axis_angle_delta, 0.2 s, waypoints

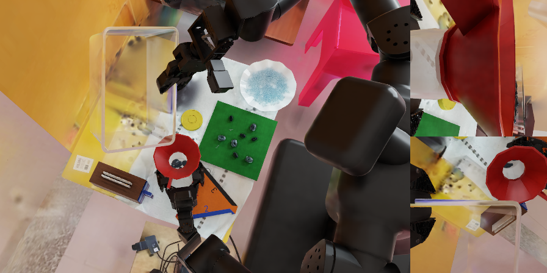R 496 -103 306, 42 40 -82, 62 53 58, 4. L 441 6 40, 45 -87 -21, -89 -46 0, 71. Camera 252 300 1317, 10 -29 -95, -95 -32 0

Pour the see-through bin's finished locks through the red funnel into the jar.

right position: 0.7 -0.3 0.6; rotation: 0.41 0.91 -0.05 8.8; gripper: 0.0
left rotation: 0.90 0.22 0.38 0.1; gripper: 2.9
